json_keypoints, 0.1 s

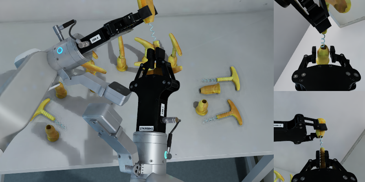R 526 -38 373, 94 -8 34, -27 -76 59, 10. L 585 -20 414, 12 -84 53, 69 -32 -65, 29. Camera 149 1 870, 52 -1 -85, -1 -100 1
{"right": {"points": [413.2, -29.0, 332.0, 529.9, -26.8, 363.7, 521.6, -49.6, 381.4]}, "left": {"points": [570.7, 80.0, 350.1, 601.6, -28.3, 398.3, 568.1, -12.7, 430.1]}}

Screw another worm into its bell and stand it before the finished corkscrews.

{"right": {"points": [419.0, -27.0, 338.1, 534.4, -28.7, 372.5, 528.9, -43.9, 384.2]}, "left": {"points": [570.9, 80.2, 350.3, 592.0, -23.4, 407.9, 578.2, -17.1, 421.0]}}
